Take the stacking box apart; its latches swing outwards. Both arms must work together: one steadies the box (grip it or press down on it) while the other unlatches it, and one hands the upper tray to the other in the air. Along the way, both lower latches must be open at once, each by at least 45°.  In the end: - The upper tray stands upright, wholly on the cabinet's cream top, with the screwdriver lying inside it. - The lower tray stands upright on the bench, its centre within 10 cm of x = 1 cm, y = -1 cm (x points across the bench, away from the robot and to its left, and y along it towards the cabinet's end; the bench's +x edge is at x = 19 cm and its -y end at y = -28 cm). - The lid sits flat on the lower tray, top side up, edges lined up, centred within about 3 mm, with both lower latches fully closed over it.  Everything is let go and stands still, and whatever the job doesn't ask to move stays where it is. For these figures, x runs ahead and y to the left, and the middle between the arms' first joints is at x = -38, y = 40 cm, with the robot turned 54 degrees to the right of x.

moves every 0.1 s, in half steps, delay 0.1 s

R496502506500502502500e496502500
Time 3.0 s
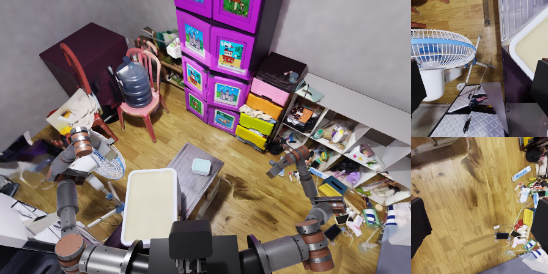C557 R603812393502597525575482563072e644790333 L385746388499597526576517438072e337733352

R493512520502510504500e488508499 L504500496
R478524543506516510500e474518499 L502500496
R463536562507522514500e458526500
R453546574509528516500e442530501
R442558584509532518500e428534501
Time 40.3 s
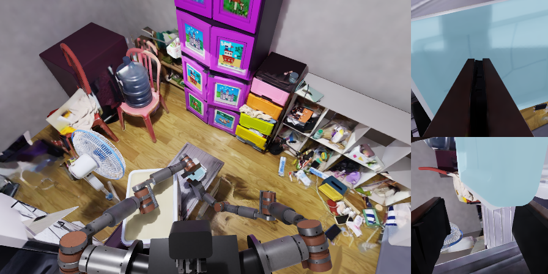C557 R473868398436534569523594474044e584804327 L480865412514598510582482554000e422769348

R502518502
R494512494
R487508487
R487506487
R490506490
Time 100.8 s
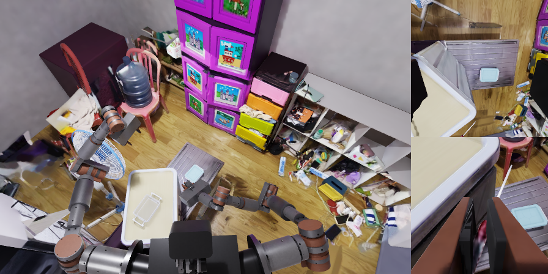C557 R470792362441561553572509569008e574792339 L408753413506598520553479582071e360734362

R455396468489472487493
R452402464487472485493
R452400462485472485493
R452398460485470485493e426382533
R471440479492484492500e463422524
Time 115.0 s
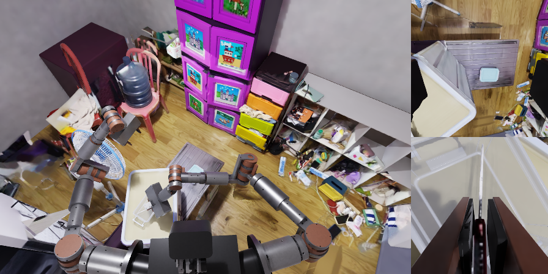C557 R430791331445583493454476585013e545742353 L408753413506598520553479582071e360734362

hold
R500502500500500500494
R500500500500500500495
R500496500
R500484500
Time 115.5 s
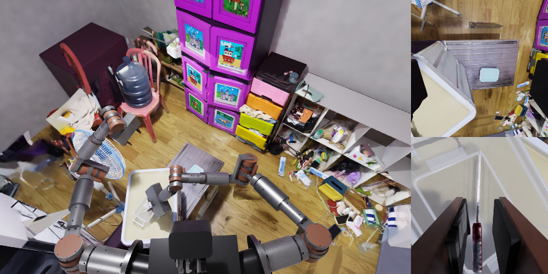C557 R430791331444583493454476585016e545741353 L408753413506598520553479582071e360734362

R500474500
R504440500500500500523
R508410500500500500523
R514400505500500500537
R520404505500500500532
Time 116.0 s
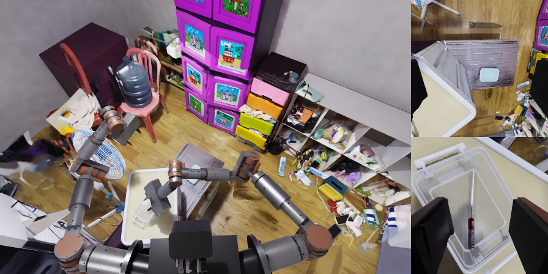C557 R432774332445583493453476585059e545734354 L408753413506598520553479582071e360734362

R510446504502502502512e508458508
R500486502e504480504
hold
hold
hold
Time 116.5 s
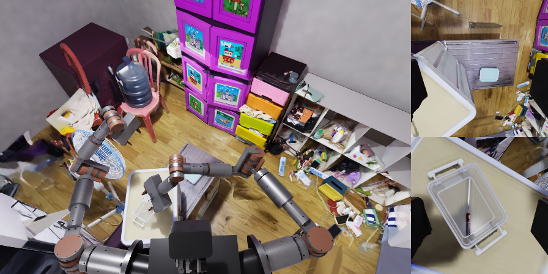C557 R433767332444583494454475586072e546727356 L408753413506598520553479582071e360734362

hold
hold
hold
hold
hold
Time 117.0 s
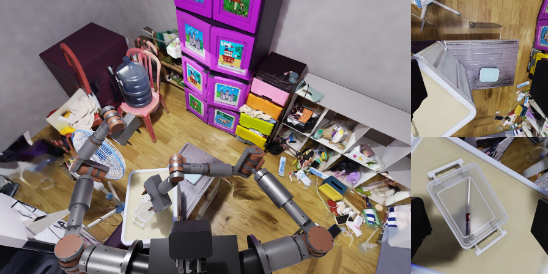C557 R433767332444583494454475586072e546727356 L408753413506598520553479582071e360734362

hold
hold
hold
hold
hold
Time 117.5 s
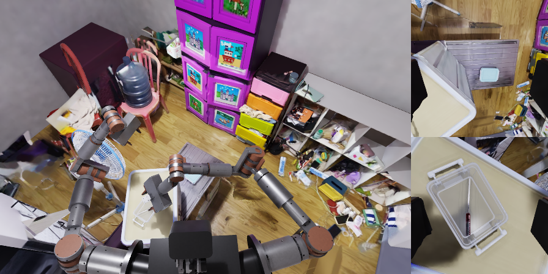C557 R433767332444583494454475586072e546727356 L408753413506598520553479582071e360734362

done
